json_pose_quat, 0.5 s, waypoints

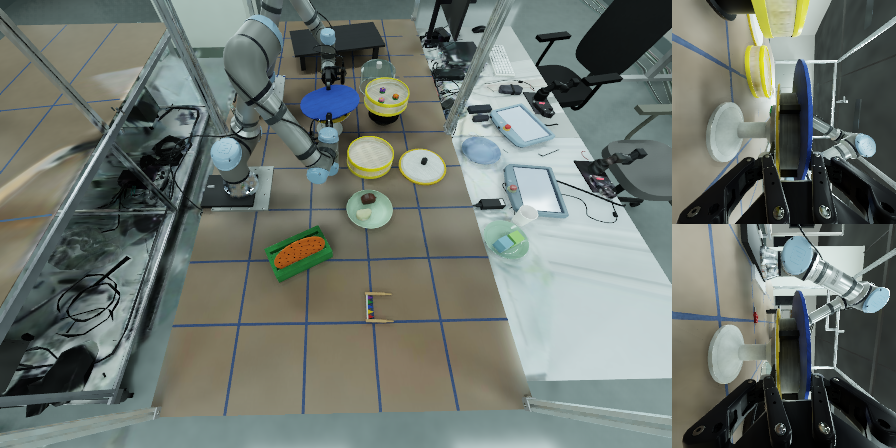R 399 -73 146, -1 100 0, 0 0 100, 45. L 395 119 146, 1 -100 -1, 0 -1 100, 44. Camera 424 -1125 998, 0 49 -87, 100 -1 -1
{"right": {"position": [0.399, -0.073, 0.146], "rotation": [0.003, 0.003, -0.707, -0.707], "gripper": 0.045}, "left": {"position": [0.395, 0.119, 0.146], "rotation": [0.705, 0.710, 0.001, 0.003], "gripper": 0.044}}

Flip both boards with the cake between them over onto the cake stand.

{"right": {"position": [0.399, -0.073, 0.145], "rotation": [0.002, 0.003, -0.707, -0.707], "gripper": 0.067}, "left": {"gripper": 0.067}}
